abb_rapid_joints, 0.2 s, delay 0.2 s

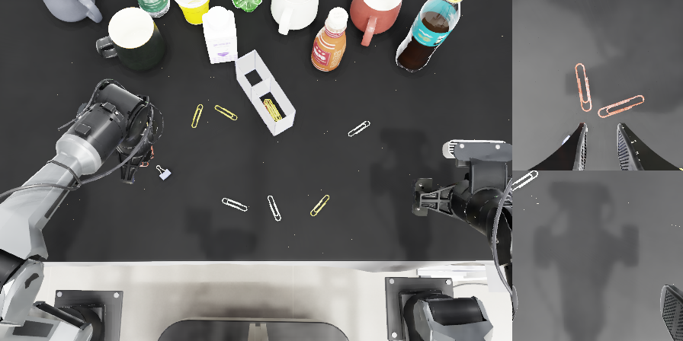R joints 1 52 -42 -3 62 4, 197 -312 151, 41 -2 -91, -3 -100 1, 98. L joints -27 97 -67 8 62 -110, 301 193 67, 6 10 -99, 98 -18 4, 20. Camera 54 -5 893, 24 -1 -97, -3 -100 0
T_ROB_R: MoveAbsJ [0.8,52.1,-41.8,-3.3,61.8,4.4], vmax, fine, tool0;
T_ROB_R: g_MoveTo 97.8;
T_ROB_L: MoveAbsJ [-27.3,97.0,-66.8,8.2,61.5,-109.7], vmax, fine, tool0;
T_ROB_L: g_MoveTo 19.8;

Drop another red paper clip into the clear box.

T_ROB_R: g_MoveTo 98.2;
T_ROB_L: MoveAbsJ [-23.6,96.1,-63.1,7.0,60.8,-111.9], vmax, fine, tool0;
T_ROB_L: g_MoveTo 20.4;
